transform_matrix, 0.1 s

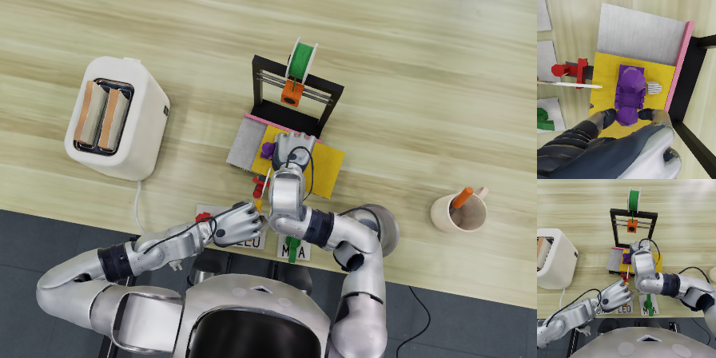R 313 -2 118, 7 10 -99, 100 2 7, 23, tips -4 77 133, -2 114 132, -11 81 86, -26 81 86, -39 85 77. L 171 37 103, 37 -28 -89, 23 -90 38, 18, tips 4 81 132, 2 114 133, 12 82 88, 27 82 88, 40 86 80. Camera 132 14 819, 17 1 -98, 19 -98 2
right matrix: -0.022 0.998 0.066 0.313 0.995 0.016 0.102 -0.002 0.101 0.068 -0.993 0.118; gripper: 0.023; thumb: -0.004 0.077 0.133; index: -0.002 0.114 0.132; middle: -0.011 0.081 0.086; ring: -0.026 0.081 0.086; little: -0.039 0.085 0.077
left matrix: 0.902 0.228 0.365 0.171 0.341 -0.897 -0.281 0.037 0.264 0.378 -0.887 0.103; gripper: 0.018; thumb: 0.004 0.081 0.132; index: 0.002 0.114 0.133; middle: 0.012 0.082 0.088; ring: 0.027 0.082 0.088; little: 0.040 0.086 0.080

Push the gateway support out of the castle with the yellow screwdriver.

right matrix: -0.075 0.995 0.067 0.310 0.992 0.068 0.106 -0.004 0.101 0.074 -0.992 0.130; gripper: 0.000
left matrix: 0.904 0.264 0.336 0.173 0.367 -0.882 -0.296 0.048 0.218 0.391 -0.894 0.115; gripper: 0.000
